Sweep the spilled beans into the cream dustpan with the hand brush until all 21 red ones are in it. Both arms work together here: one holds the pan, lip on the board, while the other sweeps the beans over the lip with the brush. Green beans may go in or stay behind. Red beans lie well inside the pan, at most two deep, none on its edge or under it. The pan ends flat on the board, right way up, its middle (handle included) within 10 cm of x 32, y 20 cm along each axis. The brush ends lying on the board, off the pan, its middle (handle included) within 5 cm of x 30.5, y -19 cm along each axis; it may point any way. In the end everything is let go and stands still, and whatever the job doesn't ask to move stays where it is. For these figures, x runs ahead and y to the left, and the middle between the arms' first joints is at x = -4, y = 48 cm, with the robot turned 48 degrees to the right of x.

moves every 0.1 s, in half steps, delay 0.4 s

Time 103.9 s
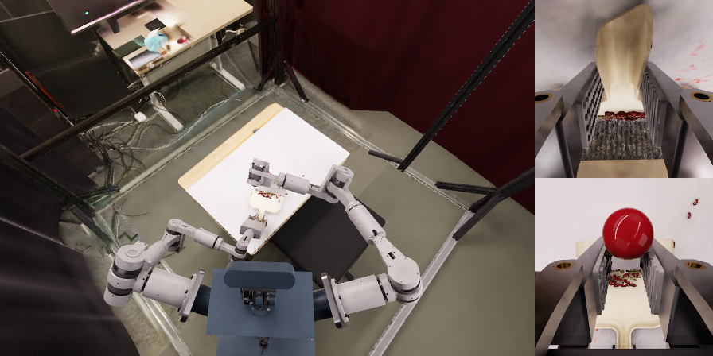C561 R500792416515585551596500472021e560729368 L490837383517576562404500527025e405778349

R496496481496498500490
R496494483495500502490
R496496483495500502490
R496496483495500502490
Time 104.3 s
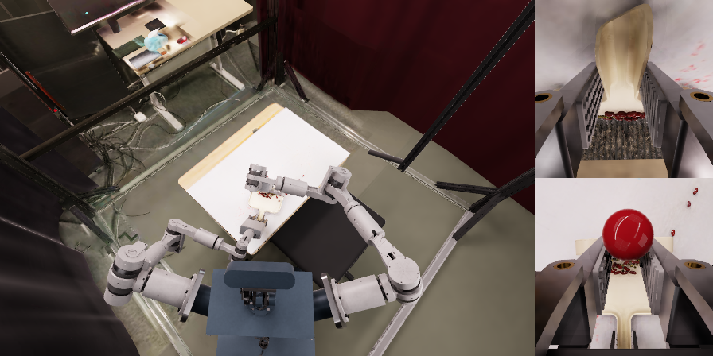C561 R498792410514585550596500473021e559729367 L490837383517576562404500527025e405778349

R493498478
R492500476
R492500476498500499490e492486499
R492498476e493482502
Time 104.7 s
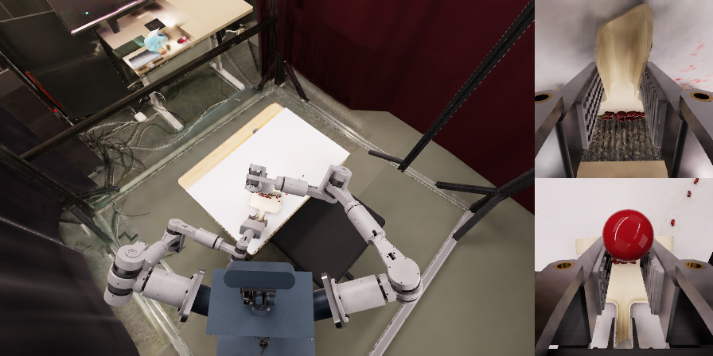C561 R498791407513587548596500473021e558728367 L490837383517576562404499527025e405778349

R494496476498500499490
R494498476
R495492485
R496484494
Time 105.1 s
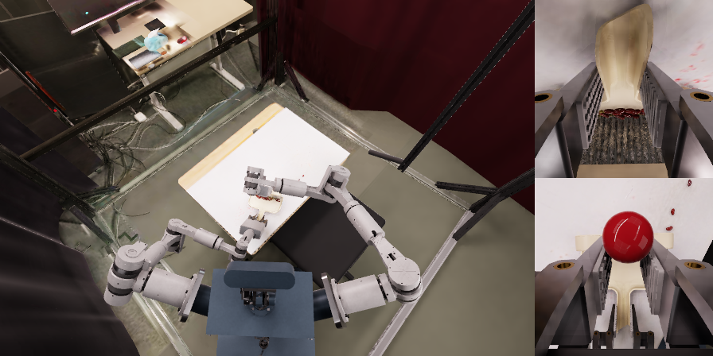C561 R496791402513588546596500473021e557727367 L490837383517576562404499527025e405778349

R499478497
R499474497e500472506
R497476492502500501490e497470503
R496476488506500500490
